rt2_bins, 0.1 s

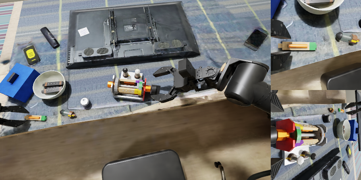R 439 -89 87, 24 75 -62, 96 -30 1, 100. L 414 497 37, 9 -28 -95, -96 22 -16, 31. Camera 184 30 691, 38 -7 -92, -17 -98 0

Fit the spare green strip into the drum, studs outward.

0 128 128 128 128 128 128 16 128 128 125 128 128 128 179
